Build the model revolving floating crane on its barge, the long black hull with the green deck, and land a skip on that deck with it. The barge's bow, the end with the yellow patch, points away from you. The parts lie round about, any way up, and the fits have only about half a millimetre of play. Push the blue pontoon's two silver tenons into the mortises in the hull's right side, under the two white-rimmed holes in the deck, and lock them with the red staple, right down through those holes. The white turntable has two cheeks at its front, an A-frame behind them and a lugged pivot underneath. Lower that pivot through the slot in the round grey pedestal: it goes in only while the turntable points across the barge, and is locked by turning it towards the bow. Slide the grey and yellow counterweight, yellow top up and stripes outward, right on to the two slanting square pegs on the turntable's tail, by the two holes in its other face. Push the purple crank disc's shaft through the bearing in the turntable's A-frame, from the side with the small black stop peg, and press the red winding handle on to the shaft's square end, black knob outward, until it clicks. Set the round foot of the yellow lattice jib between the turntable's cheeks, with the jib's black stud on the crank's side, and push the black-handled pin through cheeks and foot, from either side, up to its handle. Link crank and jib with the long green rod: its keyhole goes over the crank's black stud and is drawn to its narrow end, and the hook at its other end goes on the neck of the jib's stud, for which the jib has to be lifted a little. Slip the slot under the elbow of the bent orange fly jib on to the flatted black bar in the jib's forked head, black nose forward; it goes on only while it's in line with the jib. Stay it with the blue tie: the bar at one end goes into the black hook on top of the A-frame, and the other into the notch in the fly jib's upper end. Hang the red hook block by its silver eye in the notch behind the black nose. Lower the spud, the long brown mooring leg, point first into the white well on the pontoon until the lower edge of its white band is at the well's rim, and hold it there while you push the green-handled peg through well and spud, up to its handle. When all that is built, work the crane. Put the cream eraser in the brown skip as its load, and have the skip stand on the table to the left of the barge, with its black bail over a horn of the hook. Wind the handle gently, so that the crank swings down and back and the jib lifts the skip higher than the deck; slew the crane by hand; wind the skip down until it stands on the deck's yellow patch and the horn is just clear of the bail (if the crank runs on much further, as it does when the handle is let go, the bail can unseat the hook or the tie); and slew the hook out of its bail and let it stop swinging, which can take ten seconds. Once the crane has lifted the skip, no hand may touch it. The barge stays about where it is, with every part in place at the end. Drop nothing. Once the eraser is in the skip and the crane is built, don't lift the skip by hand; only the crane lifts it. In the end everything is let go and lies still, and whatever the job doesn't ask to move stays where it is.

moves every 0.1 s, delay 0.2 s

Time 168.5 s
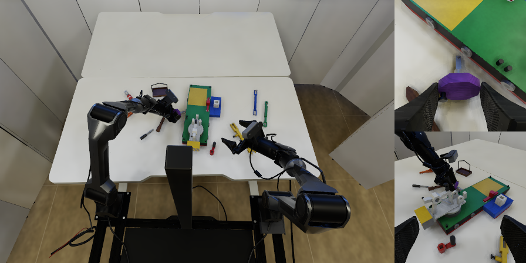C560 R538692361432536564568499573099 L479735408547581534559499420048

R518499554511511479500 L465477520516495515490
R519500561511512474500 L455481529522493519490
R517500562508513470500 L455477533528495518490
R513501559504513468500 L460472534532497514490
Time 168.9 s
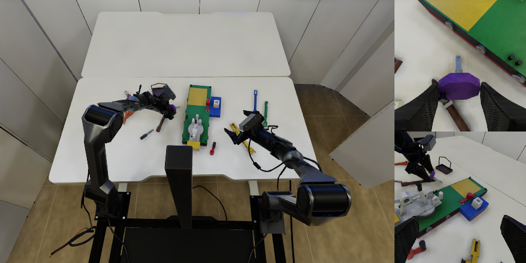C560 R544692377448540576573474563099 L471728413534582546560519423048

R501508544494508470500 L471469527530501510490
R497510524492504481500 L488470515524505502490
R491513514486502484500 L499465509525511497490
R485516505484499487500 L513465494523519492490
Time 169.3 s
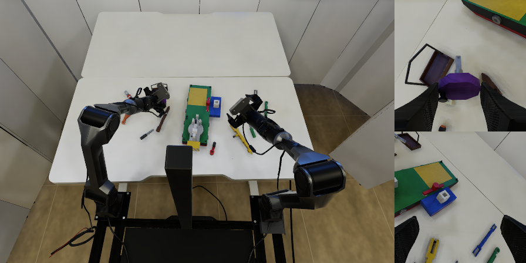C560 R546692391470552580568453556099 L461723421523570568557547432048

R480516498483494490500 L512472492516516493490
R470521487477489494500 L519473483514519490490
R460523477474484497500 L524479467509525490490
R453524468471481500500 L529482451506531488490
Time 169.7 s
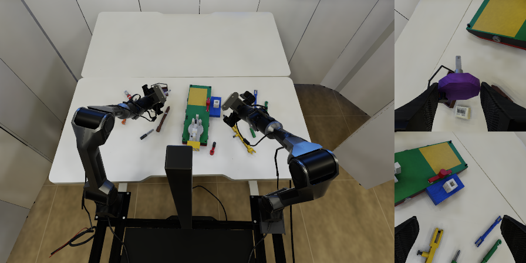C560 R541697392477569569561455565099 L463715421539553575548558434048

R452521463472479503500 L529491436500535490490
R453517462474478506500 L527497428497537492490
R459511467479479507500 L522501424495536495490
R463507471482481508500 L518504422494534497490
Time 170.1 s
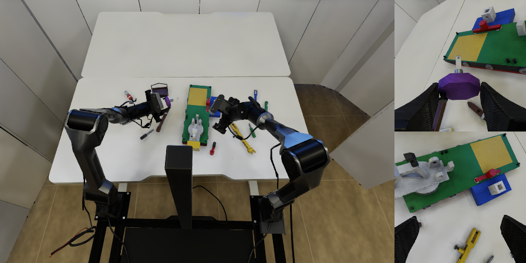C560 R527704382465586538546480586099 L471712405568544559530556423048

R470503478487485507500 L517504429495530498490
R475500483491487506500 L517503437496527499490
R485499491496492504500 L522500458498518499490
R492499497498496502500 L527498475499510499490
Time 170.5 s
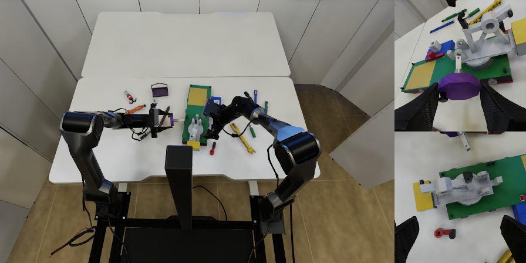C560 R516706373453587513529501596099 L477714382585545527500550414048

R496500501 L521497487500505499490
R497501502 L511497494
R498501502 L503498499
R498501502 L501498500
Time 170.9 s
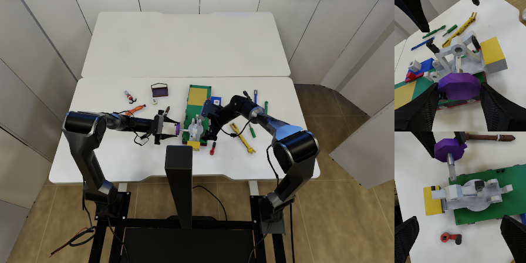C560 R513706371450586510525504597099 L484714373588545514488549414048

R498500502 L501498500
L500498500
hold
hold
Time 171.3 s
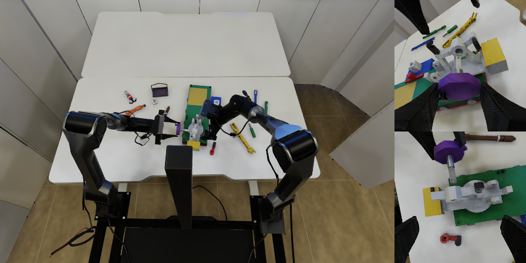C560 R513706372450586509525504597099 L484714373588545515489550414048

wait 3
L502500498500501499490
L503499498500502499490
L504499498
L504499499
L504499499
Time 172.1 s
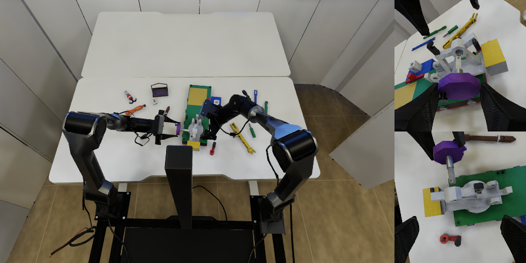C560 R513706372450586509525504597099 L484713373588545515489550414048

L503499500
L502499501
hold
hold
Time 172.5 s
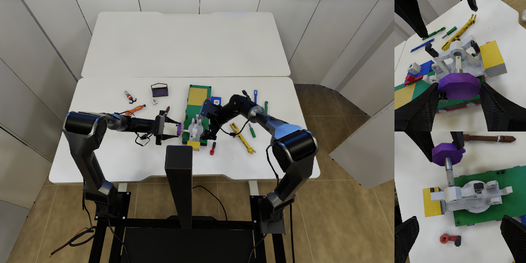C560 R513706372450586509525504597099 L485713372588545514489550414048

hold
hold
hold
hold
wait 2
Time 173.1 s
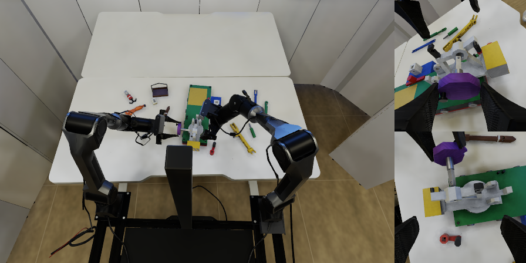C560 R513706372450586509525504597099 L485713373589544514489550414048

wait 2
L500501498
L500502497
L500502498
L501502498
L502501499
L502501499
L502501500
L502501500
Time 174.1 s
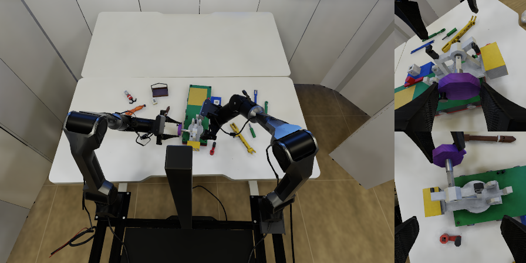C560 R513706372450586509525504597099 L486713372589544513488550414048

L502501501
L503501501
L502501500
hold
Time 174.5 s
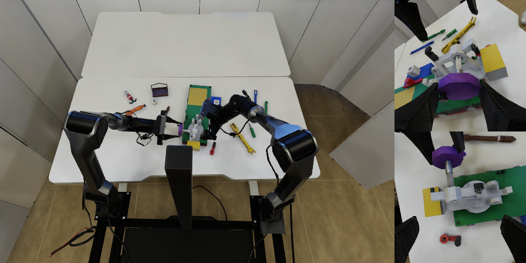C560 R513706372450586509525504597099 L487713372589544513488549414048

hold
hold
hold
hold
hold
